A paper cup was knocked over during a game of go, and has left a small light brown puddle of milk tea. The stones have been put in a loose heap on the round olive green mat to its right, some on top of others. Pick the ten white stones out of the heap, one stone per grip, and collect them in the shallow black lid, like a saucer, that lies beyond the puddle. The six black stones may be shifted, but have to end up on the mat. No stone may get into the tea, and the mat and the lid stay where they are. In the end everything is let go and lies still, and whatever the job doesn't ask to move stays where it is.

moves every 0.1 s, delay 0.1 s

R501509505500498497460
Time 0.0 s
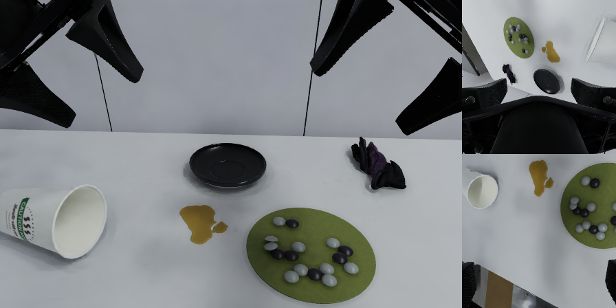C531 R531530321445582511583555509100 L471536336559578520420555523100

R503519509500496494460
R505535517500492488460
R506545523502489485461
R506554526503487482474
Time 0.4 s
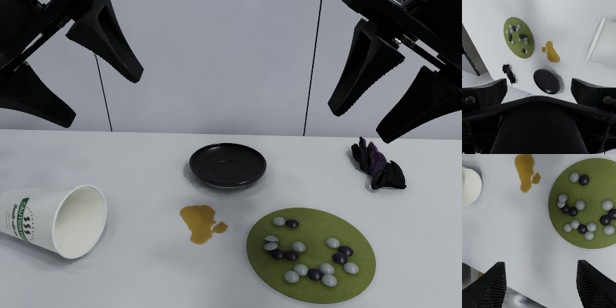C531 R532538323451587506587548511046 L471536336559578520420555523100

R507559527503486482490
R505554523503486481500
R504548520503485482500
R503539515503486482500
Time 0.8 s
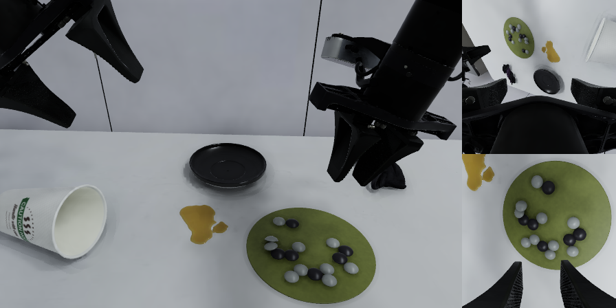C531 R535558329469595499592530524028 L471536336559578520420555523100

R502532513503486482500
R502524510503488483500
R501519508503489484500
R500514506502491487500
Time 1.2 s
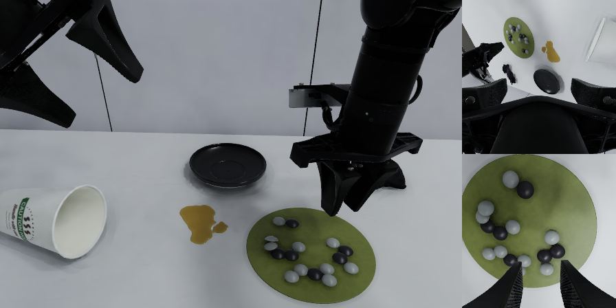C531 R536571332491600496591510540028 L471536336559578520420555523100

R500511505502493490500
R500505504501496494500
R500501502501498497500
R499498502
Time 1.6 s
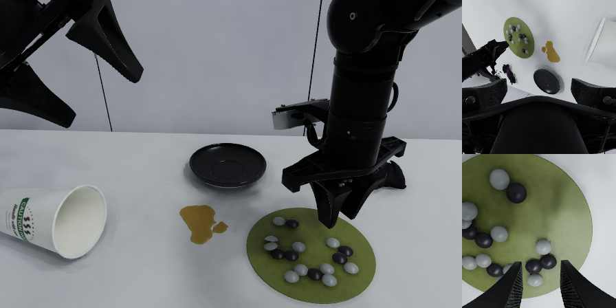C531 R536574333499600496589502546028 L471536336559578520420555523100

R499497502
R499497502
R499497502
R499497501
R499498501
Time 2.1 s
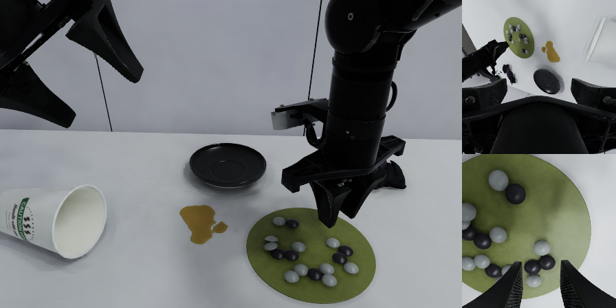C531 R536574333500600497589501546028 L471536336559578520420555523100

hold
hold
hold
hold
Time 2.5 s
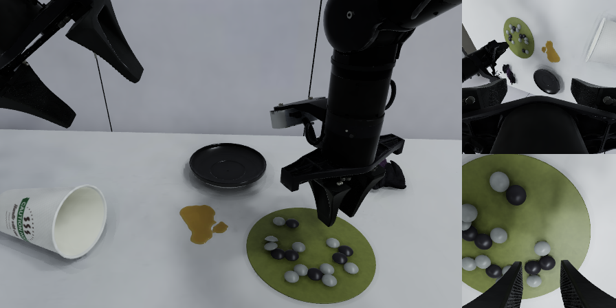C531 R536574333500600497589501546028 L471536336559578520420555523100

R501504499
R502509499
R503515499
R503520498
R503523498
R503524499
R503521499
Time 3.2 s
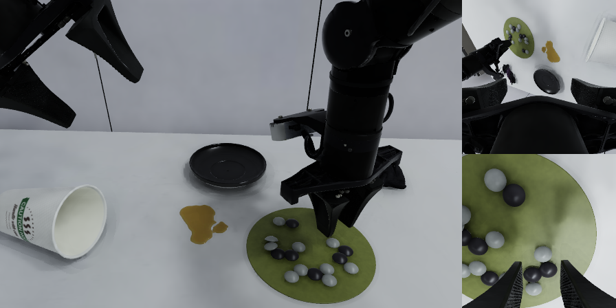C531 R536578333500600497588501547028 L471536336559578520420555523100

R502518499
R502514499
R502512499
R503509499
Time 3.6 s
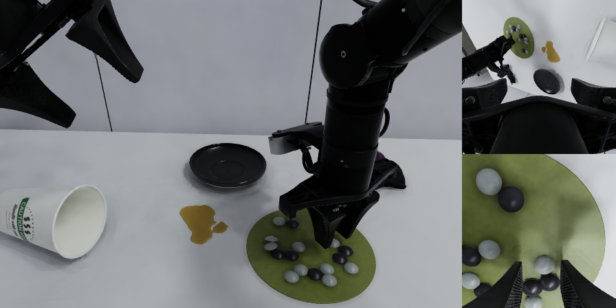C531 R536582333500600497588501547028 L471536336559578520420555523100

R503507499
R503506499
R503505498
R502505498
R502505498
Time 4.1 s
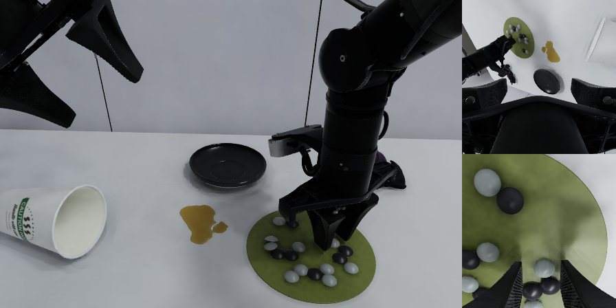C531 R536583333500600497588501547028 L471536336559578520420555523100

R502504499
R502503500
hold
hold
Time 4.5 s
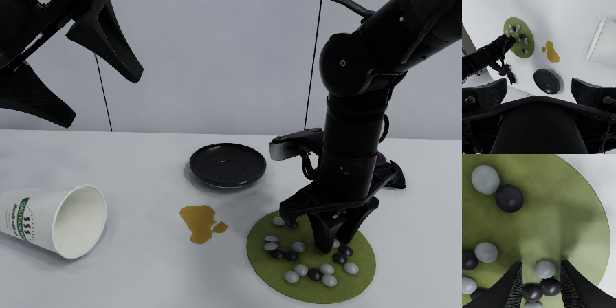C531 R536584332500600497588501547028 L471536336559578520420555523100

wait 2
R501501500500501500481
R501501500500500500481
R499501499500500500490
R497499498500500500495
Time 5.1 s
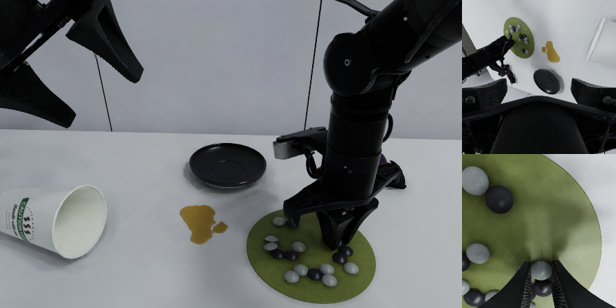C531 R537584333500600497589501546015 L471536336559578520420555523100

R497500497499500500495
R497500498499500500495
R497493498500500500504
R497487498
R493477503501499501490
R488467510504499503490
R475460525508499505490
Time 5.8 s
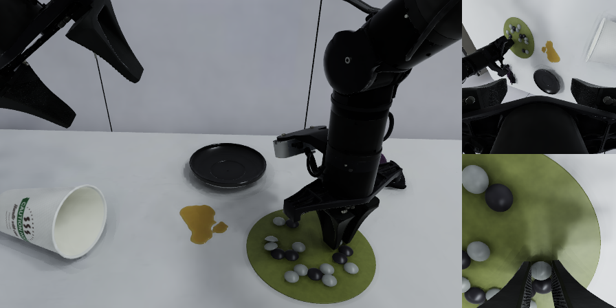C531 R537582334500600498589501546015 L471536336559578520420555523100

R464458537512498507490
R455463545513498508490
R453471547512498508490
R452482547511499508490
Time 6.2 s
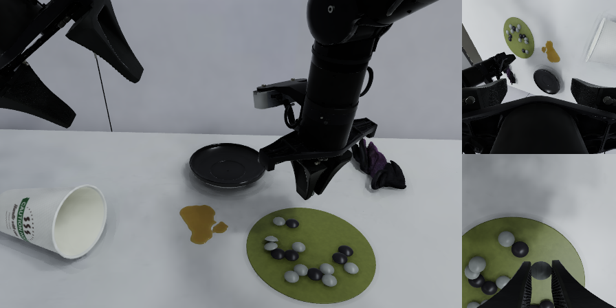C531 R526571349493599513588500547015 L471536336559578520420555523100

R451487546511499507490
R452493545511499508490
R453496543512498508490
R459501537511498508490
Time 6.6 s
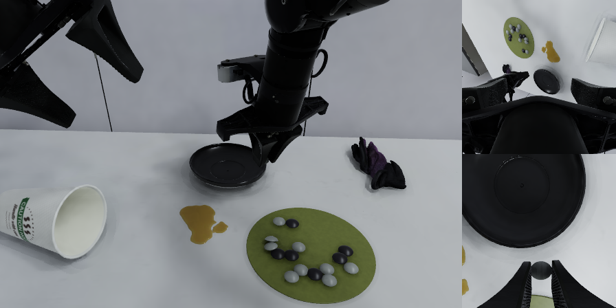C531 R515571363487596523588500548015 L471536336559578520420555523100

R463503533512498507490
R471506524510499506490
R476507517508499506490
R483506510506499504490
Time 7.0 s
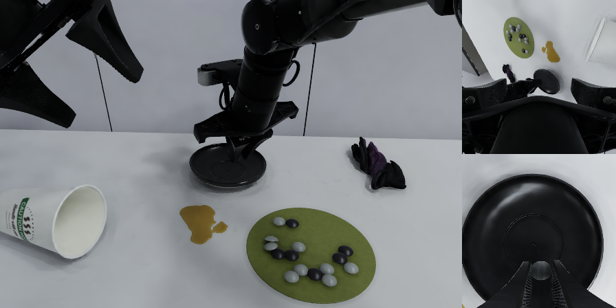C531 R506576373482593532587501548015 L471536336559578520420555523100

R488504506504499503490
R490501503503499502490
R491500501502498501490
R492498499
